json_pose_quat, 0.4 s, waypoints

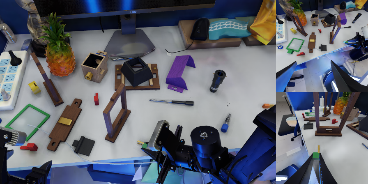R 300 -97 27, 57 71 -41, 78 -63 1, 14. L 282 168 168, 67 -36 -64, -48 -88 0, 88. Camera 71 -12 607, 59 -15 -80, -25 -97 0
{"right": {"position": [0.300, -0.097, 0.027], "rotation": [0.233, -0.756, -0.365, -0.490], "gripper": 0.014}, "left": {"position": [0.282, 0.168, 0.168], "rotation": [0.103, 0.878, -0.224, 0.410], "gripper": 0.088}}

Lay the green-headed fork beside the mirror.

{"right": {"position": [0.309, -0.030, 0.030], "rotation": [0.255, -0.739, -0.388, -0.488], "gripper": 0.000}}
